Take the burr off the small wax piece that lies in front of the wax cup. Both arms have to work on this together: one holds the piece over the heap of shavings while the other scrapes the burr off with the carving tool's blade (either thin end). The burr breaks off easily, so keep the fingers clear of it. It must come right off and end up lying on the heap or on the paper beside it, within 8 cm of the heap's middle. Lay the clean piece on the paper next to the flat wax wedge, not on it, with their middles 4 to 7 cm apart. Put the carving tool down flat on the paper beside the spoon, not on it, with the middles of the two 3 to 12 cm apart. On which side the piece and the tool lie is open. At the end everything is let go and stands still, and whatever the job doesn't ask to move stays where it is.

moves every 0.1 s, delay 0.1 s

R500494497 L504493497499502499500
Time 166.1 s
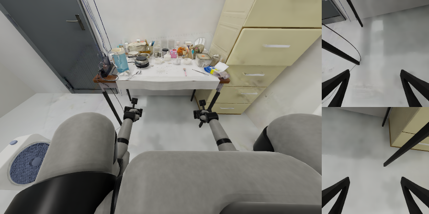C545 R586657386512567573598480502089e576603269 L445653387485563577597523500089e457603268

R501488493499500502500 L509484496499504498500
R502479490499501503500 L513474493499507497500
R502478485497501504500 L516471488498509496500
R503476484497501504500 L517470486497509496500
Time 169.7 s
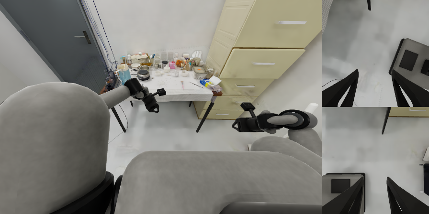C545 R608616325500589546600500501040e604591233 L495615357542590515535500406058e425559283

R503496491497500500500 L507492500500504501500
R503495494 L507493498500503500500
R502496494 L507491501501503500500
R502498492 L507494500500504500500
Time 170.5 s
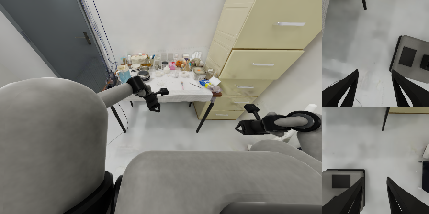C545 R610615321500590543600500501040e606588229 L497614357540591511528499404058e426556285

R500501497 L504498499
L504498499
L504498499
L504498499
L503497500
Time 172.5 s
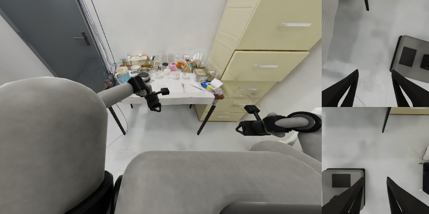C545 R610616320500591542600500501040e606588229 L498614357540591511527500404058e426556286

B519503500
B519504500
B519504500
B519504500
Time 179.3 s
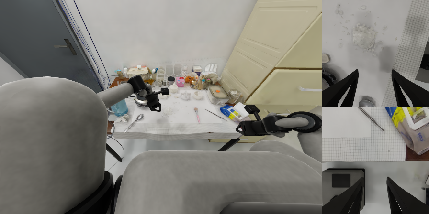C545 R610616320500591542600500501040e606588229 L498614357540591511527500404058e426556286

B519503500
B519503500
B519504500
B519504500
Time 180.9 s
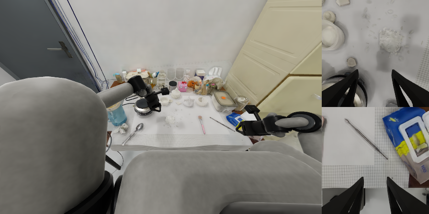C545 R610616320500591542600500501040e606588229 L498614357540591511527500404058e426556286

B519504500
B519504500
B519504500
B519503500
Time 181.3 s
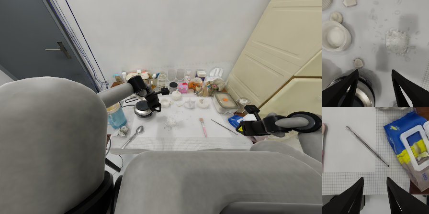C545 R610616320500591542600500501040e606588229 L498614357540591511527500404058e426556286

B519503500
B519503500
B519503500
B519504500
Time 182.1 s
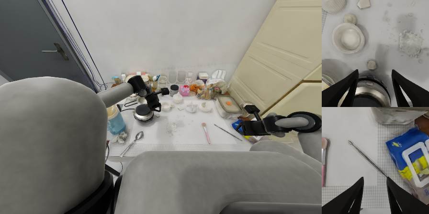C545 R610616320500591542600500501040e606588229 L498614357540591511527500404058e426556286

B519503500
B519504500
B519504500
B519504500
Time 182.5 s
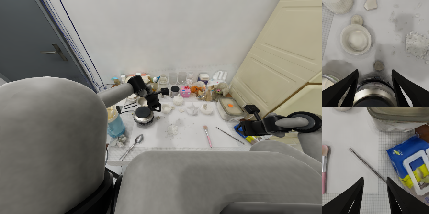C545 R610616320500591542600500501040e606588229 L498614357540591511527500404058e426556286

B519503500
B519503500
B518503499
B518503500
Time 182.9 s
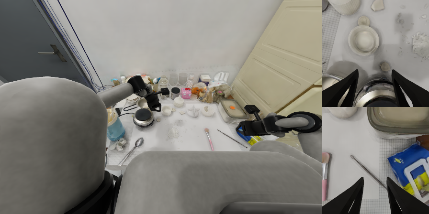C545 R610616320500591542600500501040e606588229 L498614357540591511527500404058e426556286

B514503500
B509502500
hold
hold
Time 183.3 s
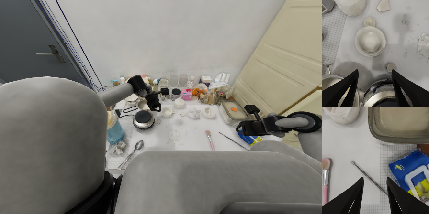C545 R610616320500591542600500501040e606588229 L498614357540591511527500404058e426556286

hold
hold
R500501499499496499485
R499502497497492499484
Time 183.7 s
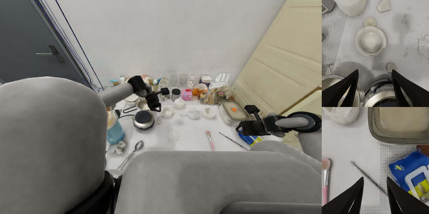C545 R610616320499591542600500502036e607586228 L498614357540591511527500404058e426556286

R500506495495488497492
R500509494494485497500
R499511493493483497500
R498511492493482497500
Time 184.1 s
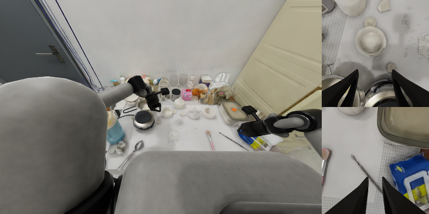C545 R610617319496592538599498516023e614576225 L498614357540591511527500404058e426556286

R497512491493482497500
R497512491493483498500
R495509493494483498500
R495508493495483498500
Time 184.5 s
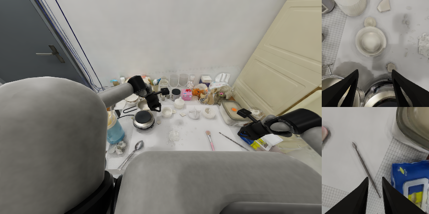C545 R611621316492596528592496539023e617568224 L498614357540591511527500404058e426556286

R496508493495482498500
R496508493494482498500
R497506494494483498500
R496506495494483498500
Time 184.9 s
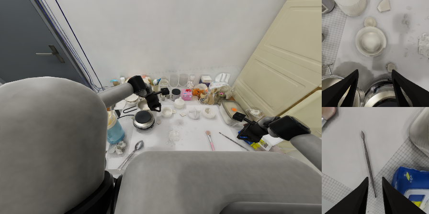C545 R611625314490598517577497563023e616571222 L498614357540591511527500404058e426556286

R496508496497490499500
R498507498499496499500
R499507498
R501506499
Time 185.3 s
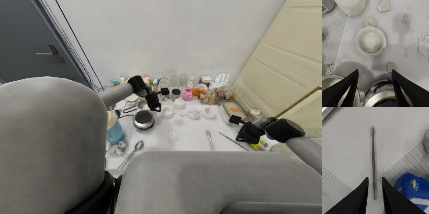C545 R609628312489599511569500572023e615572222 L498614357540591511527500404058e426556286

R500507499
R500505500
Re496506499
Re496506499
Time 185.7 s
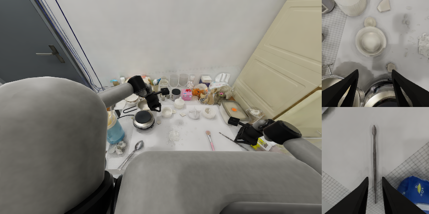C545 R609631312489599511569500572023e615573221 L498614357540591511527500404058e426556286

R499497501
R498496502
R498497501
R498498501
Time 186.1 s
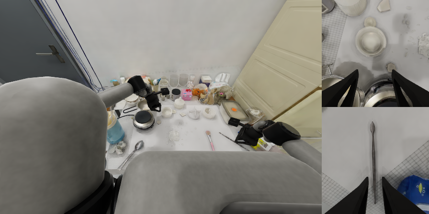C545 R610631311489599511570500572023e614574221 L498614357540591511527500404058e426556286

R499498501
hold
hold
hold
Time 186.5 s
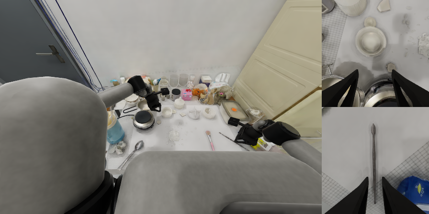C545 R609631312489599511569499572023e614574221 L498614357540591511527500404058e426556286

hold
R499502500
R498504501
R498506501
R499505503
R499504502500499500500
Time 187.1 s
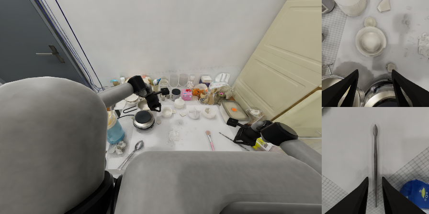C545 R608633312489599511569500573023e614575221 L498614357540591511527500404058e426556286

R500503502
R500503502e497505500
R501503501e496506499
R502501500
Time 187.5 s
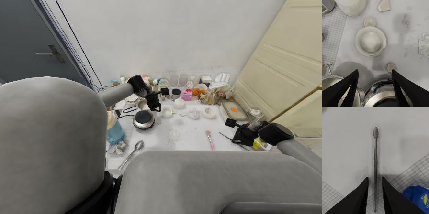C545 R608635312489599510568500574023e614575222 L498614357540591511527500404058e426556286

R500501500
R500502500
R501502500
R502502500
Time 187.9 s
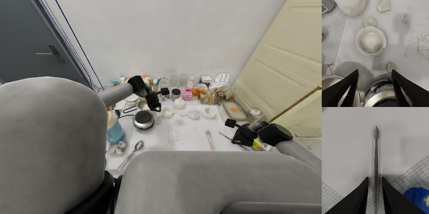C545 R608635312488599510568500573023e614576222 L498614357540591511527500404058e426556286

R502502500
R502503501
R500500500
R500500500
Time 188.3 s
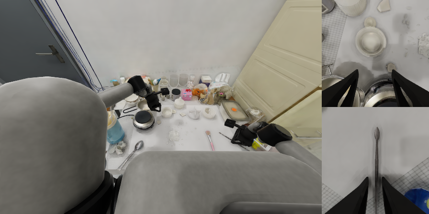C545 R607636312488599510567500574023e614576222 L498614357540591511527500404058e426556286

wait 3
R501501500
R501501499500500500477
R501501499500500500477
R501501500500500500490
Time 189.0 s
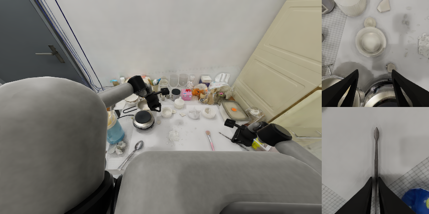C545 R607636313488599511567500574008e614576222 L498614357540591511527500404058e426556286

R500500500500500500495
R500500500500500500495
R500500499499500501496
R497489500500499501496
R495478499
R481478500501492501496
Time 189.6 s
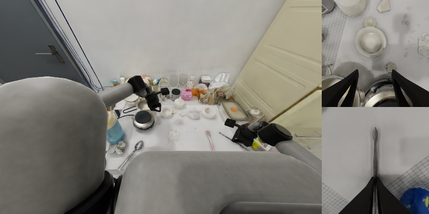C545 R607633313488599511568499574005e614575222 L498614357540591511527500404058e427555286

R466490500499485502496
R473496496499488501496
R485491499501493499496 L500498499
R479488501502491500495 L500498501
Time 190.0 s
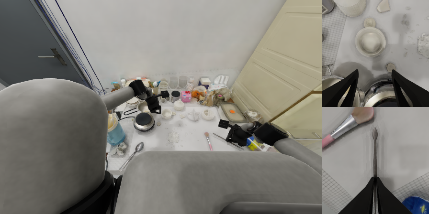C545 R599637313486598510557500582005e617571225 L498619357540591511527500404058e427559285

R468487503501485501495
R476488500501490500495 L500503499
R485489499501494500495 L500503498
R477488500501490501495 L500504499
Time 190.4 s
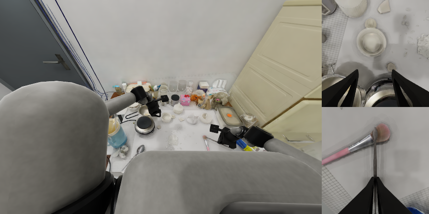C545 R590645314485598510546498589005e620568230 L498628357540591511527500404058e429563285

R465489502502485501495 L500506500
R469490500501487501495 L500507498
R471488501501486501495 L501503499
R466490501501485501495 L500503501
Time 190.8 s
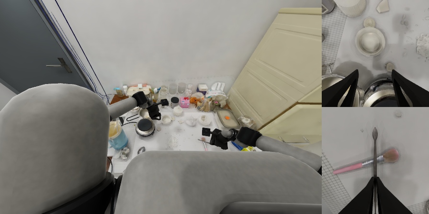C545 R579649314482598510531496595005e623562240 L498635357540591511527500404058e430566284

R470492500501487501495 L500505499
R470493500501486500495 L500505499
R465492501501485501495 L500503500
R470493501501486500495
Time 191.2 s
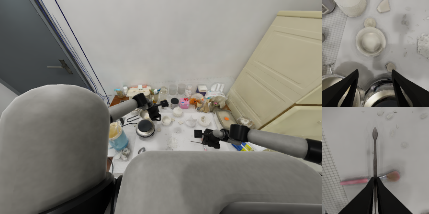C545 R567649314480598508513494599005e624554255 L498637357540591511527500404058e430567284

R473496500502485501495e492477537
R470497500502482503495e489476538
R473496501502480503495
R477497502502481503495
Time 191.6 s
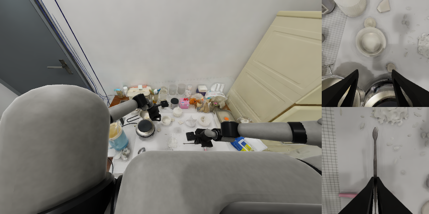C545 R555648314475597505490492599005e620545270 L498638357540591511527500404058e431568284

R480498505503481503495e485481530
R479498504503481503495e481479534
R480498504503481503495
R480499505503481503495
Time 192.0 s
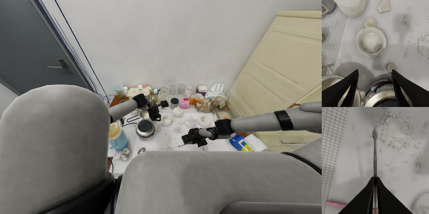C545 R546648314469595501465487593005e614540282 L498638357540591511527500404058e431568284

R479499505503480503495e477487528
R478501499502480503495e473485531
R478499502503480503495 L498497501
R479499504503481503495 L496496502
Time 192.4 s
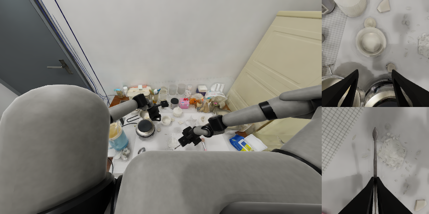C545 R537648315464593495442481579005e607536291 L498638357540591511527500404058e430568284

R478499504503481503495 L492493504
R479502499502480503495e478499518 L489492505
R479501499502480503495e477500518 L486492506
R477500502503481503495 L486490507
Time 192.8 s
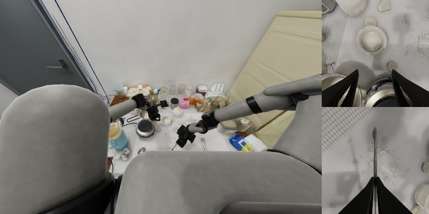C545 R529648317461592489424475560005e599536298 L497638357541591511526500404058e430567284

R476499502503481503495 L487489506
R477500500502480503495 L487490505
R477500500502480504495 L489491504
R477500501503480504495 L491493503
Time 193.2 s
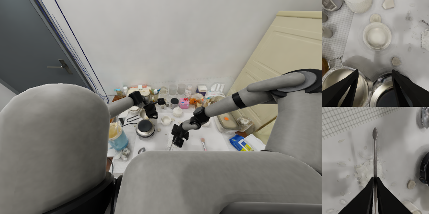C545 R521648318461590482412470537005e591537303 L492635360540591511526500404058e428565284

R478503501504482504495 L495496502
R488508501501489501495 L497501500
R490509501502489501495 L497504498
R491507501501491501495 L497503499
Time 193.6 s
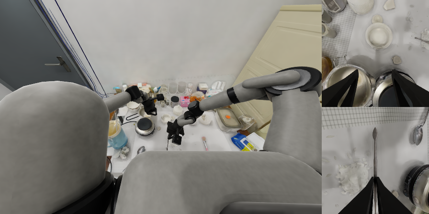C545 R513641318461589477408464517005e588536305 L492627360541591511526500403058e426560284

R489507501503489502495 L497500501
R493509502501492501495 L497500500
R490509502502490501495 L498500500
R493509502500493500495
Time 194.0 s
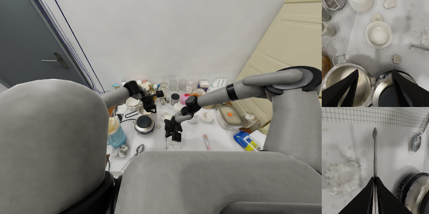C545 R509635319462589474408461504005e587536305 L491620360541591511526500404058e425557284

R494508500500495501495
R494510502500494501495
R492509500501490501495 L500496499
R491510503502490501495 L500496501
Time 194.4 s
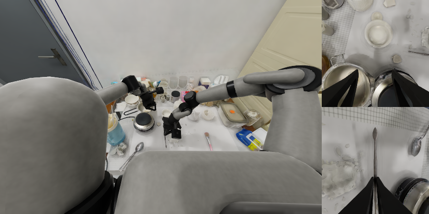C545 R507629319462588471409459496005e587536305 L491613360541591511526499404058e424553284

R494512502501492501495 L500500499
R495511502501493500495 L500501498
R494511502501494500495 L500497499
R493509501500494501495 L500495500
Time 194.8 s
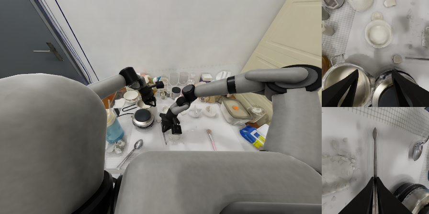C545 R504622319465588469410459485005e586535305 L491604360541591511526499404058e424549285

R495509501500494501495 L500496500
R496507500500497501495 L501498499
R498506500 L501496499
R499502500 L500493499
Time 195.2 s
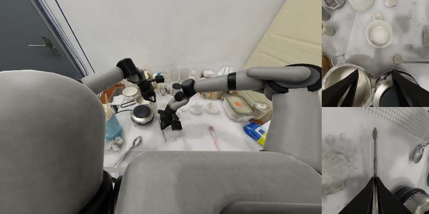C545 R503616320466588467412458479005e586534304 L491597361541591511526500404058e423545285

L500492500
L500494500
L500498499
hold
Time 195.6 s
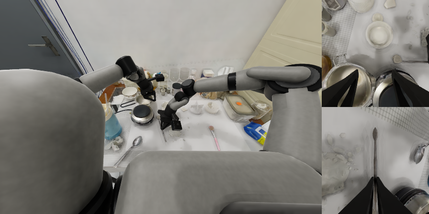C545 R503616320465588466412457480005e586535304 L491595361541591511526500404058e423544285

hold
hold
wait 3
R497503499
R495504499
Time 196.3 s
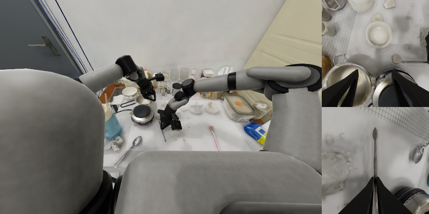C545 R503616320465588467412457479005e586535304 L491594361541591511526500404058e423544285

R495506499 L500502500
R496508501 L500503499
R496509502 L500502500
R497509502
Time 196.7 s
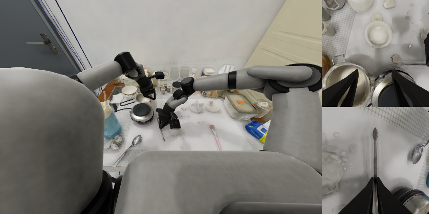C545 R501613320465588467412457480005e586534304 L491591360541591511526500404058e423542285

R498509502
R497507505
R497507505
R499509504
